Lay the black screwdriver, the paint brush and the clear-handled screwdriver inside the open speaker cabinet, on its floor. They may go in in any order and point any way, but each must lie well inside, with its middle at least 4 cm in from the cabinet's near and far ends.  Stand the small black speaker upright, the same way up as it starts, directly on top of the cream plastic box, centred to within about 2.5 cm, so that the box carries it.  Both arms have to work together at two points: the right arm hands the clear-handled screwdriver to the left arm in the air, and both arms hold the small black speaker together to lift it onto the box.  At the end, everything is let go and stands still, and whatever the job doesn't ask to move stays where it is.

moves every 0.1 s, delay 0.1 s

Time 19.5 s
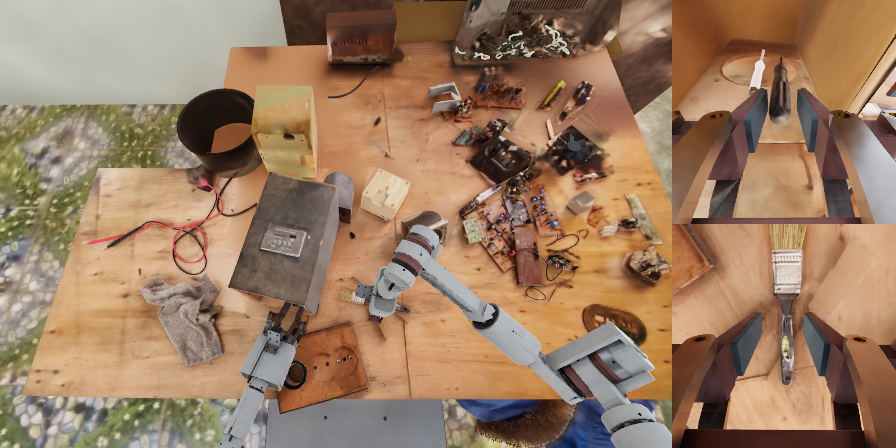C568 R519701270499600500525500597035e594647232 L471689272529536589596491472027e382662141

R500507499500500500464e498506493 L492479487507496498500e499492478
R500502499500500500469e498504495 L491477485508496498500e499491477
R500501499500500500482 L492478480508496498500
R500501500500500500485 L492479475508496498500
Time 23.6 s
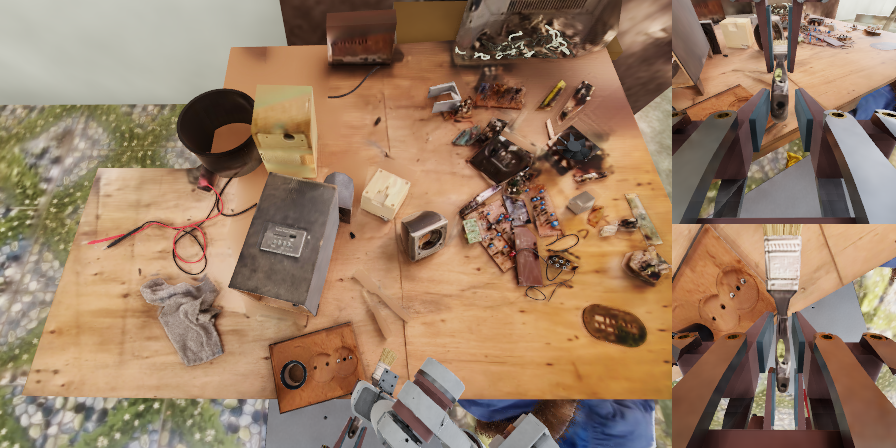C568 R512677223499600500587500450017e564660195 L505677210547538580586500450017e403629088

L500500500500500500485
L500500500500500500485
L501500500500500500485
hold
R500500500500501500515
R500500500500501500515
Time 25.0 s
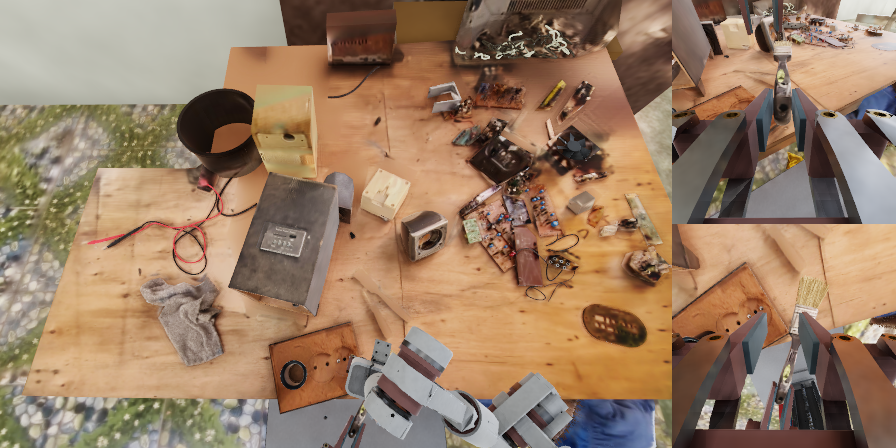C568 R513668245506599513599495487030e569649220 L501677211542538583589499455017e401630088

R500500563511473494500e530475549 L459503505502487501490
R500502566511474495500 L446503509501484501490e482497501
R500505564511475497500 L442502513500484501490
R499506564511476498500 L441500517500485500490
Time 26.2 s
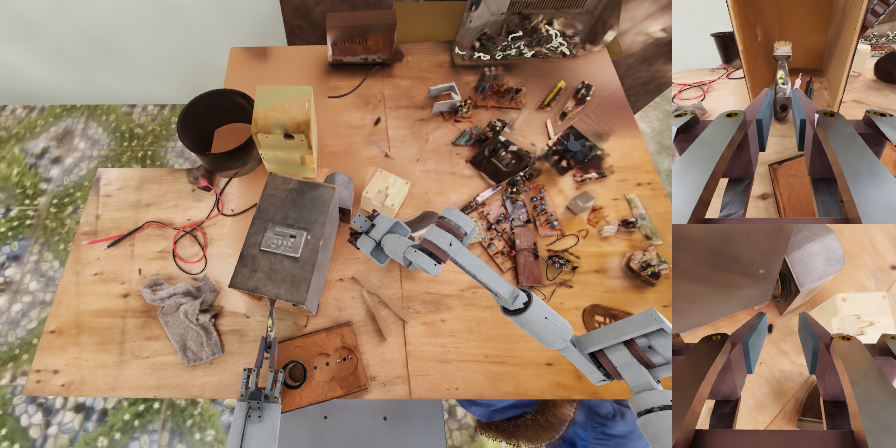C568 R510677318475582552562473573030e603640239 L460680254507523597600503492017e393651112

R498512507 L497512546496506501490
R499504501 L496512534494505500490e490515531
L497511524494505499490e482511530
L499509518495505500490
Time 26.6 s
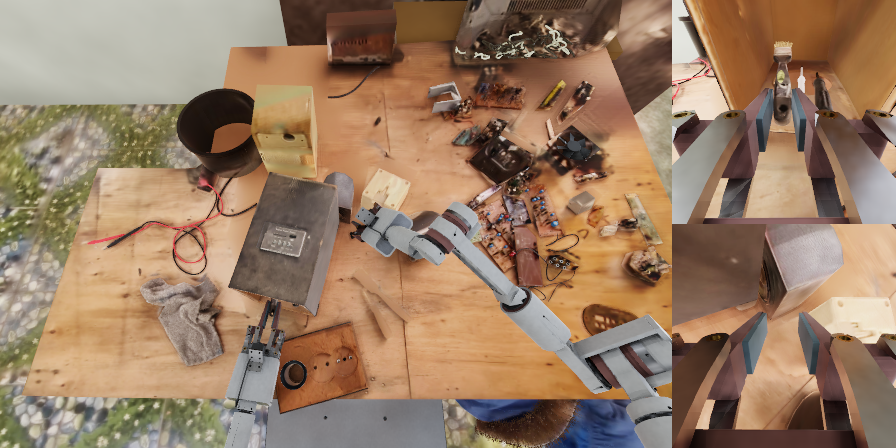C568 R510681320473582551560473575030e603643236 L459687271515532593599502483017e391659126

Re494505494 L497509513495504500490
Re493506493 L498510510496504500490
R499500497 L498510507497503500490
R501500500 L498511505498502501490
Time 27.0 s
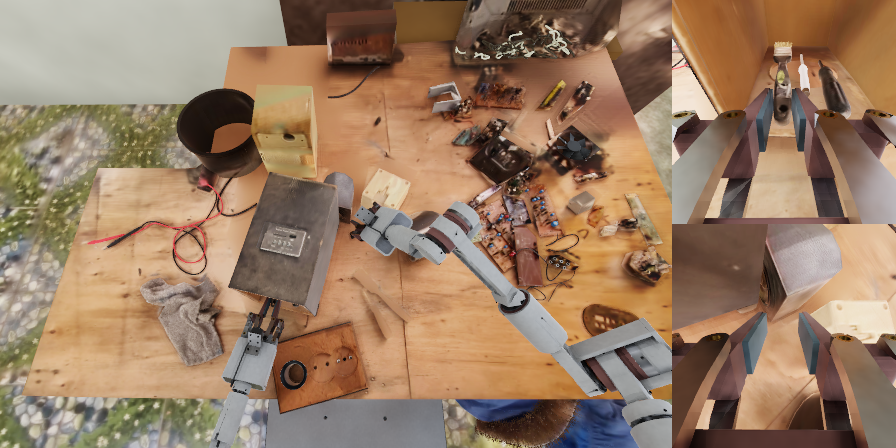C568 R509680320472581551561474575030e602643236 L458690274520537591598500479017e386661133

R500500500 L499506503e491501510
L500502501e494501507
hold
hold
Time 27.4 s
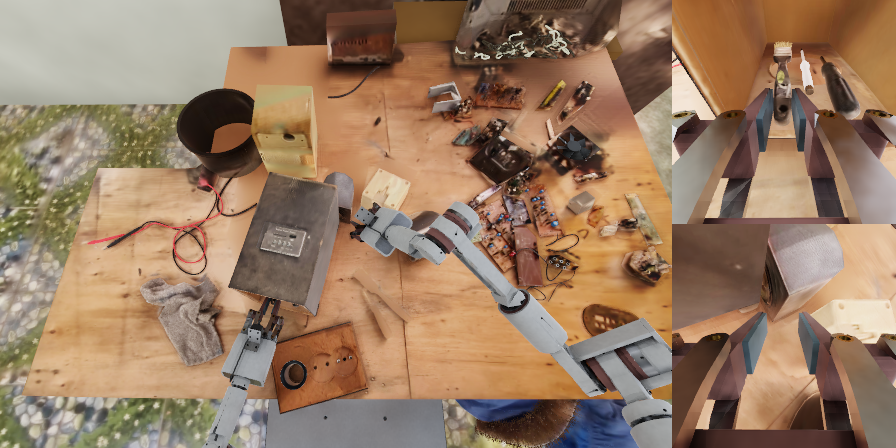C568 R509680320472582551561474575030e602644235 L458691275520537591597501478017e383661136

hold
hold
L500500500499500500514
L500499500499500500511
L500499500500500500509
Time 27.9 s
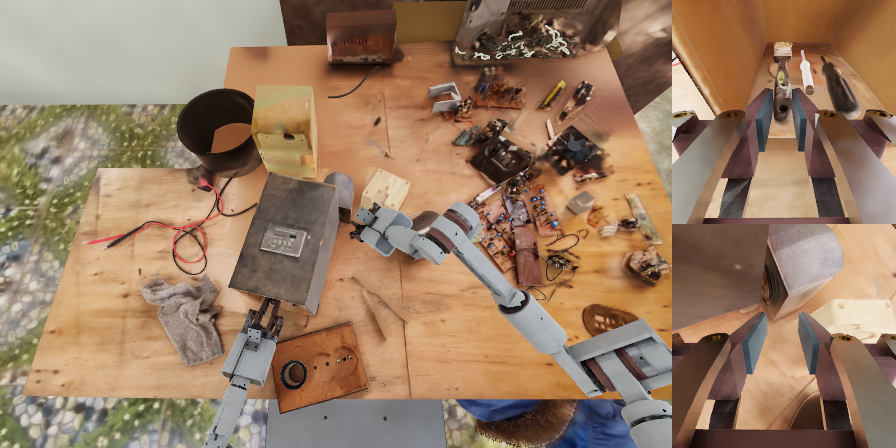C568 R509680320472582551561474575030e602644235 L458691275520538590597501478025e383661136

hold
L501493490500498501500
L502486480500497501500
L509482466500496502500e513493474
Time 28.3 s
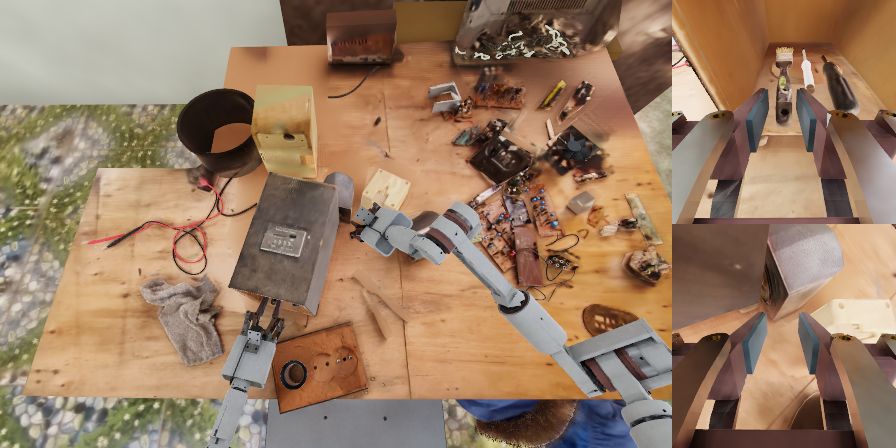C568 R509680320472582551561474575030e602644235 L459688269516538591598504481026e388660131

L513480457499494505500e523492467
L529481457497496506500
L539483461495498507500
L551488480493503508500
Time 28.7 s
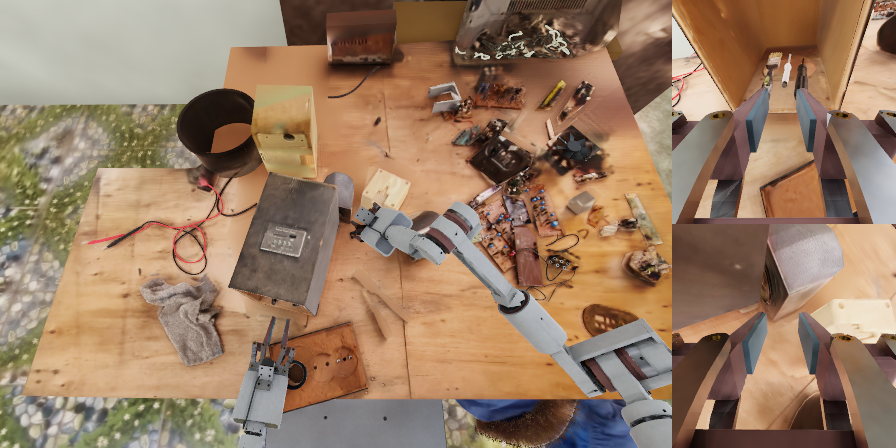C568 R509680320472582551561474575030e602644235 L471681253508544590598515484026e404659122

L560494497491507508500e571506502
L556493512492510508500e568508516
L549493519491511507500
L543489525491512507500
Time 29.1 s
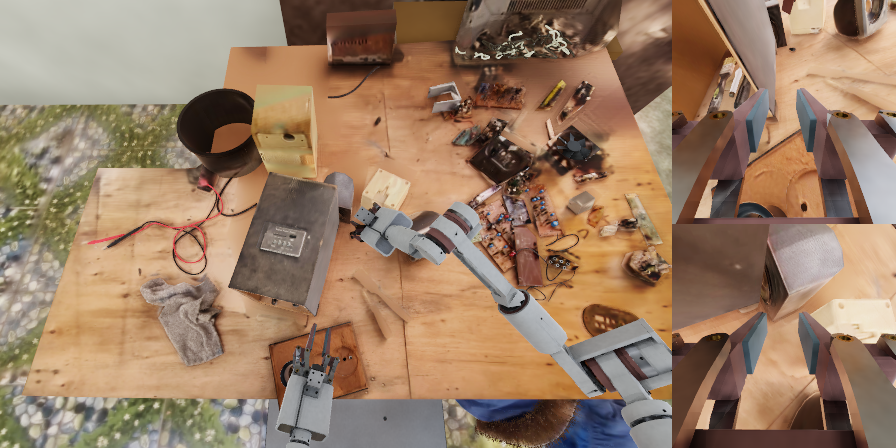C568 R509680320472582551561474575030e602644235 L491680255514556582592524469026e426661127

L540485529492513508500
L530478532492515509500
L523472534491516509500e536509584
L513461538491518510500e530504603
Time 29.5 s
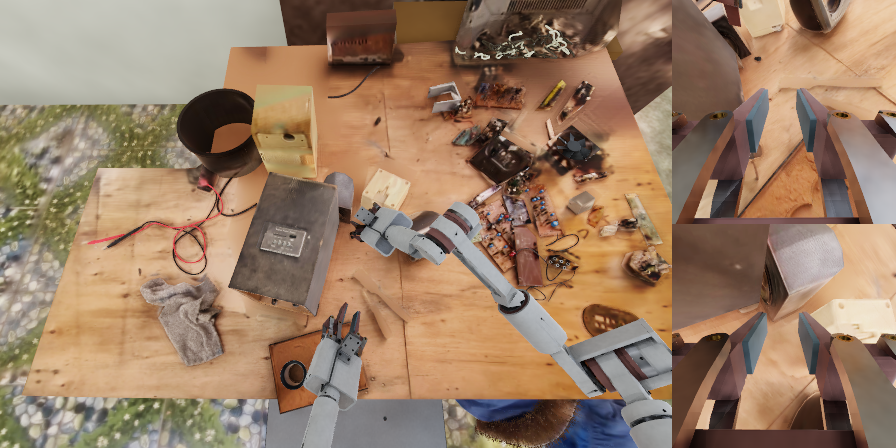C568 R509680320472582551561474575030e602644235 L505674266522570568578529445026e445664153

L505453542492521513500
L498450542495520512500
L493450541496519511500e497475612
L487453544497521511495e488467606
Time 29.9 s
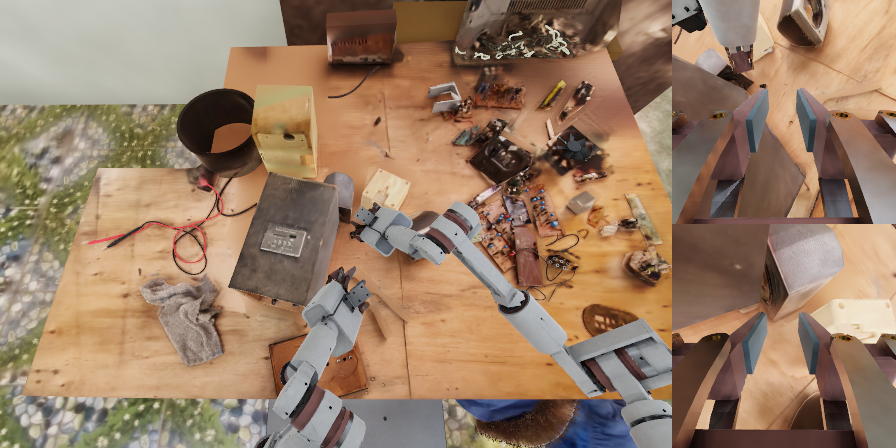C568 R509680320472582551561474575030e602644235 L505656281527582551551533420026e453658195

L484452549499524511495
L485458552499525510494
L487464554500526508500e466453576
L488473557501527505500e449455570
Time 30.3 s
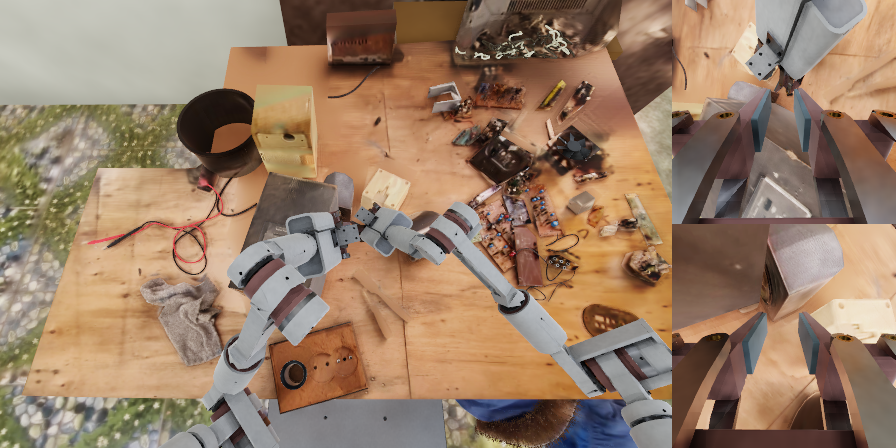C568 R509680320472582551561474575030e602644235 L501640302533587538511536407020e446642230

L484481561502528505500
L485494559502528504495
L487503557502527502495e455457537
L484517551503525501495e455466528
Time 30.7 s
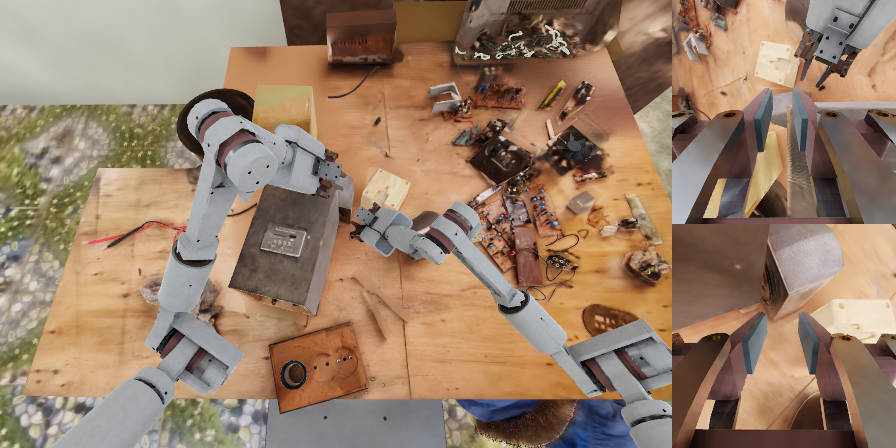C568 R509680320472582551561474575030e602644235 L496639329543587523465540415015e428625252

L479526548505523501500
L481536539506520500500
L481542532507516499500
L481546525507513498500
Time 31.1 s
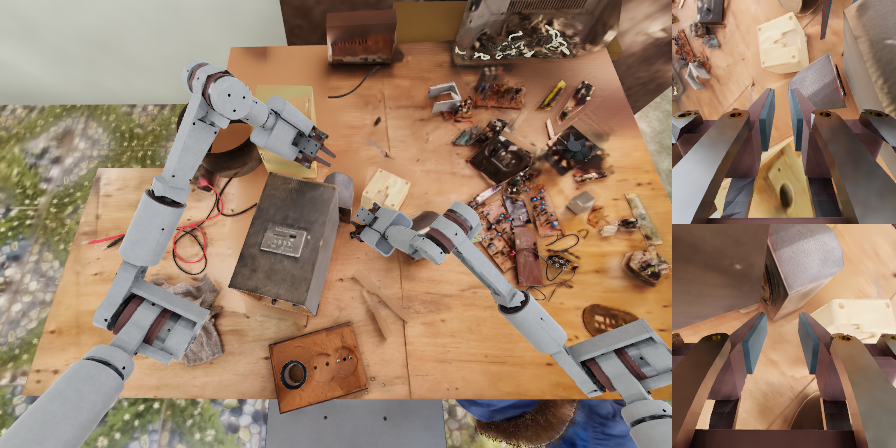C568 R509680320472582551561474575030e602644235 L490652344549585518444547432014e418618257

L482548521506512498500
L485547516505509498500
L488544513505507497500
L494536508504505498500
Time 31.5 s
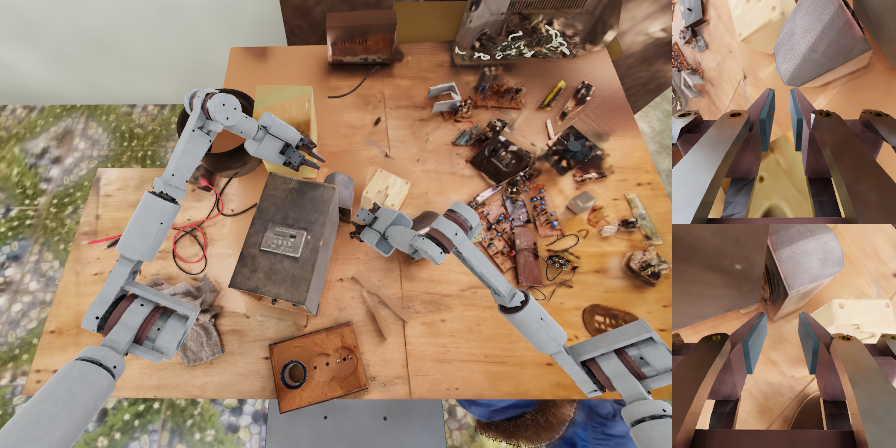C568 R509680320472582551561474575030e602644235 L484673353556581519437556446014e414620256

L498528504502502499500
L501514501
L501503499
hold
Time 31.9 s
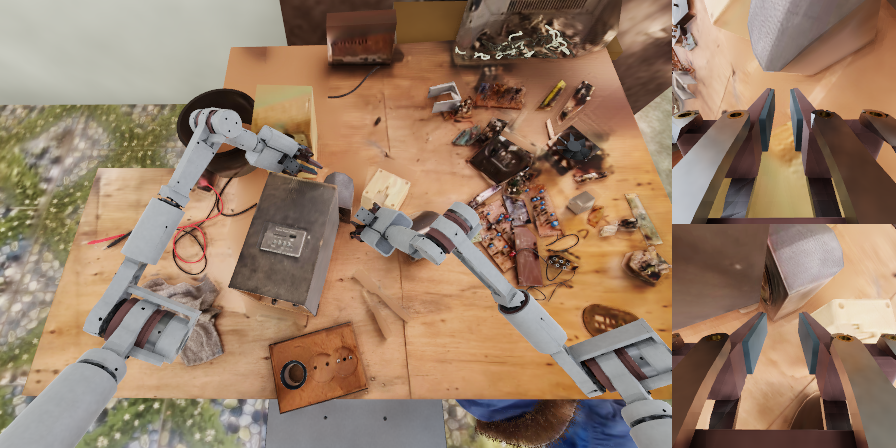C568 R509680320472582551561474575030e601644235 L483679354556580519437557447014e414622255

hold
R498507505 L505505501
R496513509 L509512502
R495515510 L512514502
R493514510 L513513501
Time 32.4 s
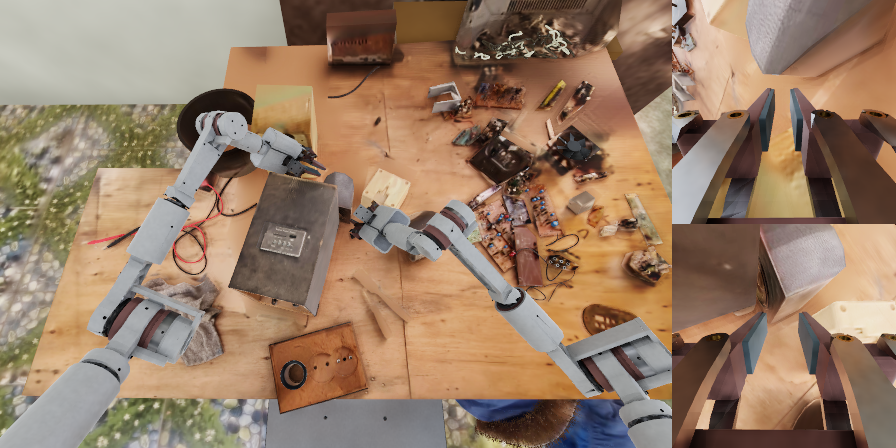C568 R507685323472582551561475575030e599644235 L487684354557580519437557447014e416621255

R494510509e487502497 L511509498
R494506508e487502497 L509505496
R494502507 L507502493
R496499507 L506500492
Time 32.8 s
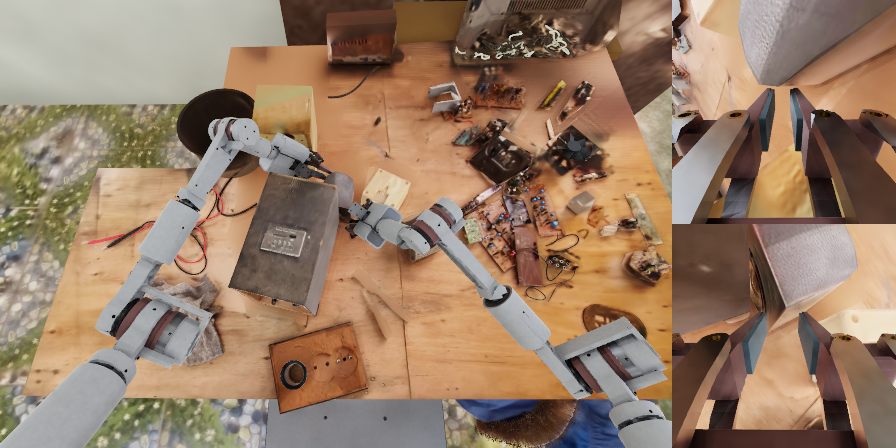C568 R505688326473582550561474575030e596644235 L489685354556580520437557448014e418622254

R497497507 L504500492
R497494507 L503500491
R498495504e493500499 L503500494
R499497502e495502497 L503501497e496499501
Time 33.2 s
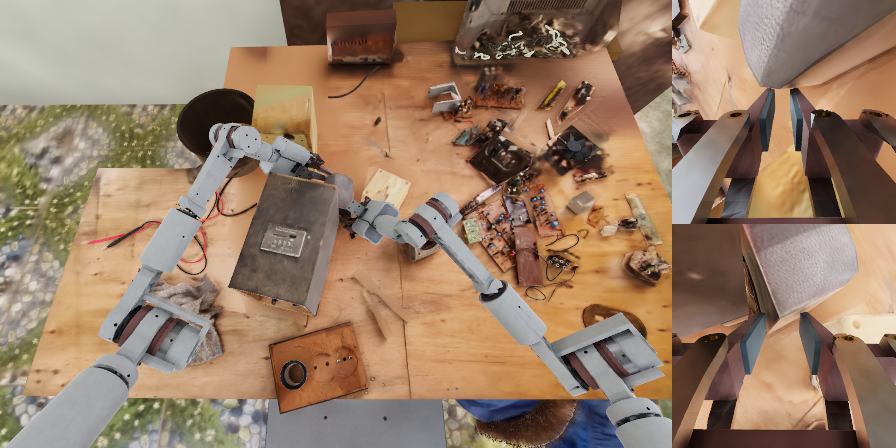C568 R505688327474583549560474576032e594643236 L489685353556580522437558449014e416625253

R499499501 L503500497e497497502
R499498502 L502500497
R499499502 L502500497
R499499501 L502500497
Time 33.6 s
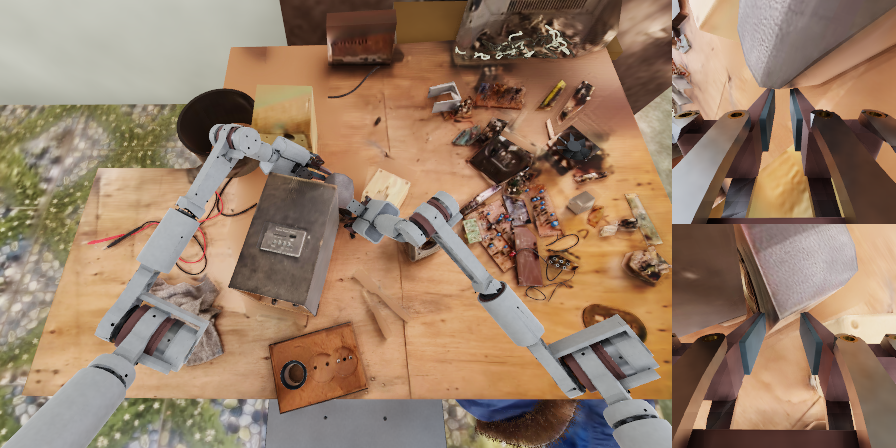C568 R505688327474583549560475576032e593643236 L489685353556580522437558449014e415625253

R499498501 L503500498
R499498502 L503500498
R499488502 L503489497
R499477501 L503478497
R500465502 L503467498
R500457503 L504460499
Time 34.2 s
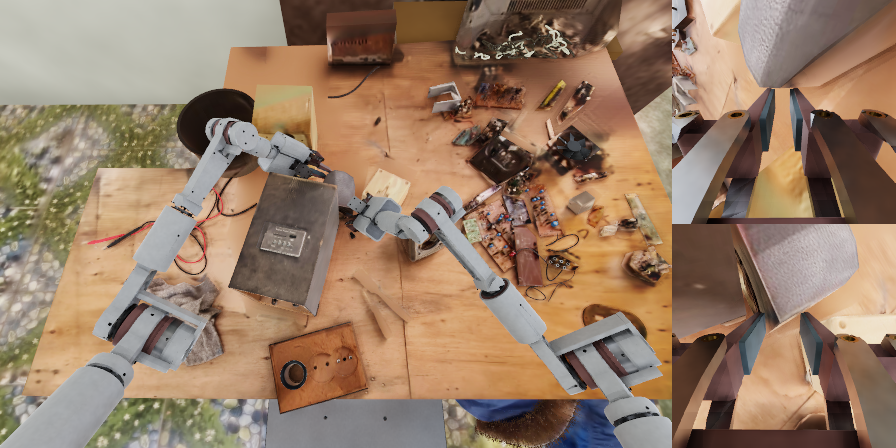C568 R506679327474584548560475576033e592641238 L489675352556581521437557448014e415622255

R503455504e492491507 L507457500
R507455504501499501500e492492505 L509458499499499500500
R516461503500497501500 L519464499500497500500
R527468505501495501500 L529469499500495499500
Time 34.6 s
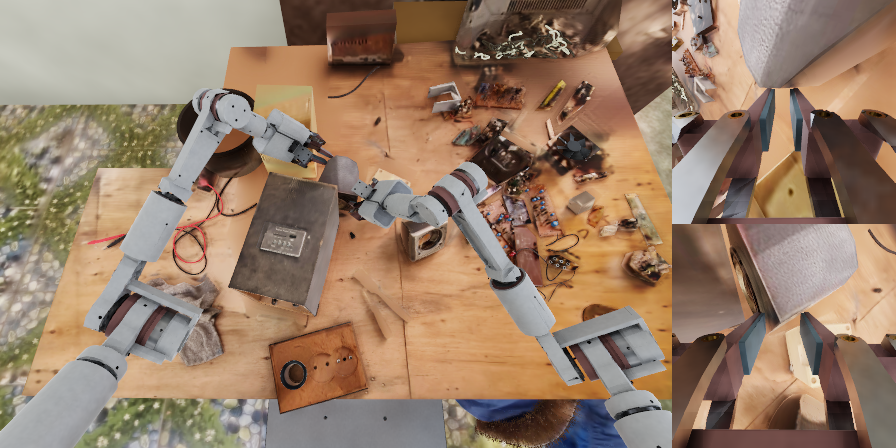C568 R510664328473584548559475577033e594638240 L492661353554581522438557446014e417619257

R537479507501494501500 L537480498500495499500
R543487508501494500500e525505496 L541488498500494500500
R544494508501494500500e523508493 L542495497499494500500
R540498506500494501500 L540499498500494499500e518493502
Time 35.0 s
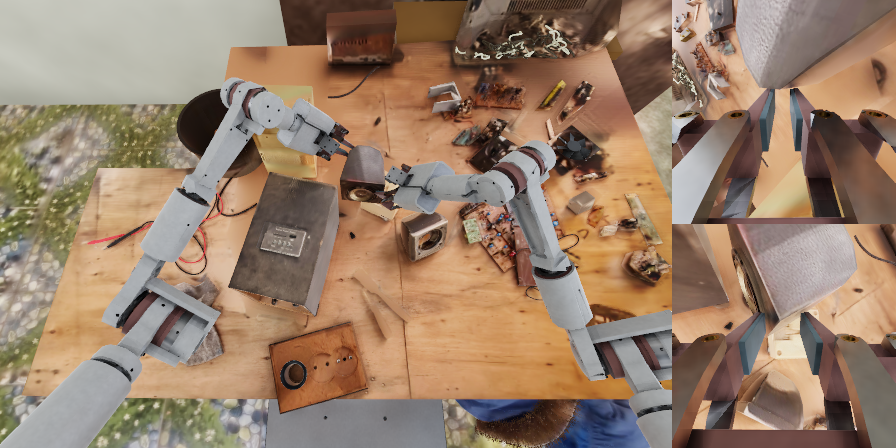C568 R527658330468583545551474582033e604638241 L507655353552581528444557440014e425616257

R537503506500495501500 L536503498500495499500e512494502
R532506506500496501500 L530507497499496500500
R522511504500497500500 L522511497
R514514503e504510490 L515514497500499500500
